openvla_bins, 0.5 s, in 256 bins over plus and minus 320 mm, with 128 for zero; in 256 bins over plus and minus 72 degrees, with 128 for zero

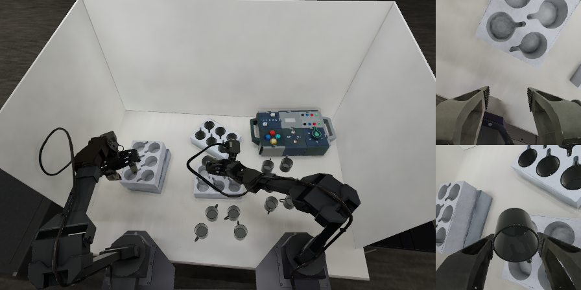R -19 76 962, -51 -15 85, 84 13 53, 48. L -332 108 868, 3 52 86, 92 -35 18, 46. Camera 1030, -2 -53 -85

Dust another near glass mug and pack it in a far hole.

139 132 142 113 145 113 137 128 128 128 128 128 128 174
